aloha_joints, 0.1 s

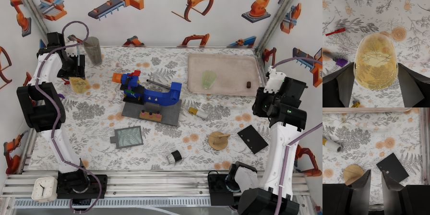R joints -23 54 60 -52 -13 -13, 238 -374 233, 71 -6 -71, -9 -100 0, 17. L joints 10 115 98 -45 4 10, 461 380 120, 47 -1 -88, 1 -100 1, 68. Camera -172 7 954, 49 -2 -87, -1 -100 2
[0.169, 2.004, 1.708, -0.791, 0.072, 0.172, 0.71, -0.394, 0.941, 1.051, -0.910, -0.224, -0.225, 0.18]

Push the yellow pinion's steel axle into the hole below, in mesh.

[0.117, 2.140, 1.874, -0.785, 0.032, 0.097, 0.29, -0.394, 0.941, 1.051, -0.910, -0.224, -0.225, 0.17]
